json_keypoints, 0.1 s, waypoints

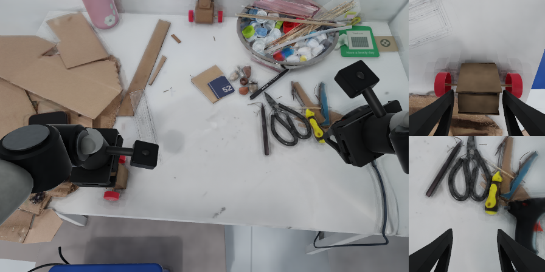R 533 -73 126, 47 23 -85, 52 -85 6, 45. L 460 354 48, 1 1 -100, -100 -5 -2, 51. Camera 274 135 575, 47 6 -88, 8 -100 -3
{"right": {"points": [476.4, -101.0, 228.3, 515.7, -45.2, 124.3, 549.9, -100.9, 128.0]}, "left": {"points": [458.1, 352.5, 168.2, 424.6, 351.9, 47.7, 495.1, 355.2, 48.7]}}

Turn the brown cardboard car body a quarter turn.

{"right": {"points": [496.3, -82.9, 190.7, 540.6, -23.8, 91.8, 570.2, -72.9, 92.4]}, "left": {"points": [456.4, 349.9, 180.8, 420.7, 349.0, 60.4, 494.8, 351.2, 61.3]}}
